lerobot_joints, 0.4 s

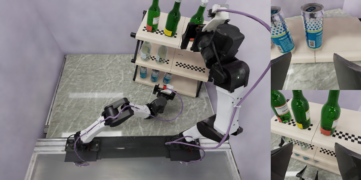R joints 23 86 142 -63 23 2, 312 -244 561, 100 0 -10, 0 -100 0, 85. L joints -68 140 90 53 -48 5, 346 -215 112, 94 -34 4, -34 -94 -5, 85. Camera -173 13 949, 51 -3 -86, -2 -100 2
{"right_j1.pos": 22.8, "right_j2.pos": 85.7, "right_j3.pos": 142.3, "right_j4.pos": -62.7, "right_j5.pos": 22.8, "right_j6.pos": 2.3, "right_grip.pos": 99, "left_j1.pos": -68.1, "left_j2.pos": 139.8, "left_j3.pos": 89.8, "left_j4.pos": 53.2, "left_j5.pos": -47.9, "left_j6.pos": 4.8, "left_grip.pos": 100}

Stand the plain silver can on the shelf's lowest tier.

{"right_j1.pos": 22.8, "right_j2.pos": 85.7, "right_j3.pos": 142.3, "right_j4.pos": -62.7, "right_j5.pos": 22.8, "right_j6.pos": 2.3, "right_grip.pos": 100, "left_j1.pos": -69.3, "left_j2.pos": 138.0, "left_j3.pos": 87.9, "left_j4.pos": 56.7, "left_j5.pos": -50.4, "left_j6.pos": 5.6, "left_grip.pos": 100}
